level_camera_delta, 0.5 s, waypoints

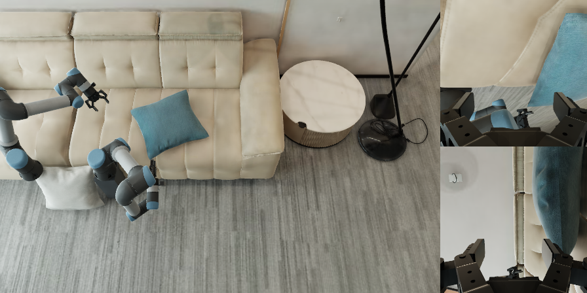R -435 2158 971, -2 -28 96, -2 96 28, 62. L -795 2085 1350, 54 70 -46, 82 -32 48, 85. Camera 2673, 0 89 45, 100 0 0

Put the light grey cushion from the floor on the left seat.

R499492501499500499501 L500489502501500499501
